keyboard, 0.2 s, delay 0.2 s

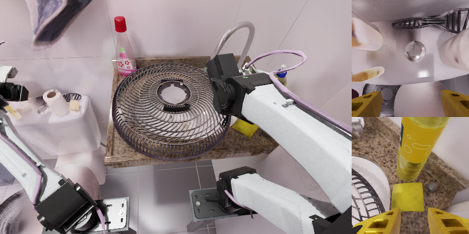R 239 403 338, 63 62 46, 71 -23 -67, 26. L -592 556 475, -6 90 44, 100 4 5, 58. Camera 553, 5 81 59, 100 -6 0

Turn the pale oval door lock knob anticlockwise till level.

R> d11 f1 s22 k3 e4 l5 x1
